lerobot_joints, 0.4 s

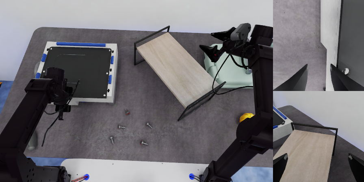R joints -15 109 107 -36 -57 -34, 507 -291 307, 62 70 -35, 74 -67 -3, 88. L joints 0 87 68 -57 1 -89, 315 293 120, 22 0 -97, 97 -3 22, 31. Camera -6 6 861, 45 -1 -89, 0 -100 1
{"right_j1.pos": -14.9, "right_j2.pos": 108.8, "right_j3.pos": 106.8, "right_j4.pos": -36.3, "right_j5.pos": -57.1, "right_j6.pos": -33.8, "right_grip.pos": 100, "left_j1.pos": -0.1, "left_j2.pos": 87.4, "left_j3.pos": 68.0, "left_j4.pos": -57.2, "left_j5.pos": 0.9, "left_j6.pos": -89.3, "left_grip.pos": 35}

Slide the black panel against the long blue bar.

{"right_j1.pos": -14.9, "right_j2.pos": 108.8, "right_j3.pos": 106.8, "right_j4.pos": -36.3, "right_j5.pos": -57.1, "right_j6.pos": -33.8, "right_grip.pos": 100, "left_j1.pos": -0.1, "left_j2.pos": 90.1, "left_j3.pos": 70.9, "left_j4.pos": -56.2, "left_j5.pos": 0.9, "left_j6.pos": -89.6, "left_grip.pos": 35}
